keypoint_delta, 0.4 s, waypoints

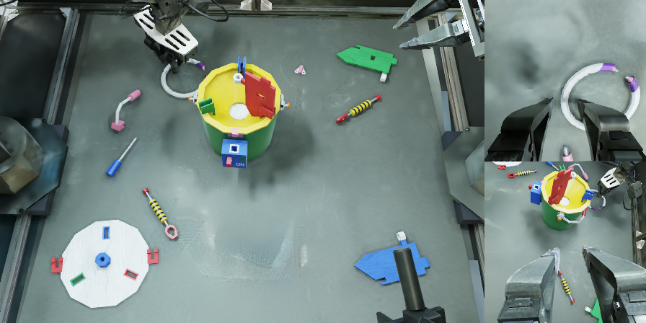R 234 527 463, -79 61 1, -18 -24 95, 24. L -168 823 644, 0 100 1, 74 1 -67, 32. Camera 836, -1 90 44, 100 1 0

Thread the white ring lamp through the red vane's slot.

R500500500501501496499499504 L500501501477500519524501476
